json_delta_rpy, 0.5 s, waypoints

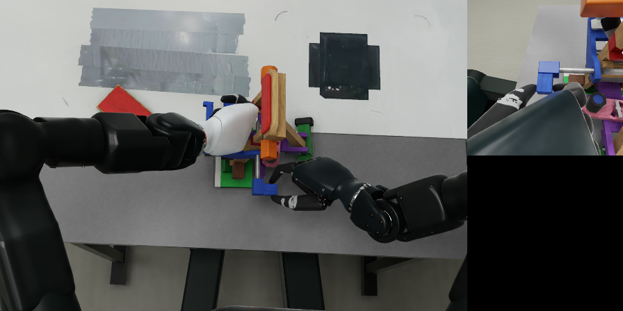R 344 -35 126, -13 81 -57, 99 11 -7, 19, tips -12 75 196, -5 113 194, -15 81 136, -37 91 130, -58 103 126. L 454 62 143, 28 22 -93, 5 -98 -21, 39, tips 17 52 190, 26 143 188, 33 95 136, 54 101 128, 77 112 122. Camera 129 26 1140, 26 1 -96, 3 -100 0

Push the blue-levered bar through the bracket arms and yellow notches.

{"right": {"position": {"x": 17.5, "y": 1.5, "z": 1.0}, "rotation": {"roll": 0.2, "pitch": -0.1, "yaw": -0.4}, "grip": 0.00, "thumb": {"thumb_x": 0.0, "thumb_y": -0.1, "thumb_z": 0.0}}, "left": {"position": {"x": 0.0, "y": -0.2, "z": 0.1}, "grip": 0.00, "index": {"index_x": 0.0, "index_y": -0.1, "index_z": 0.0}}}
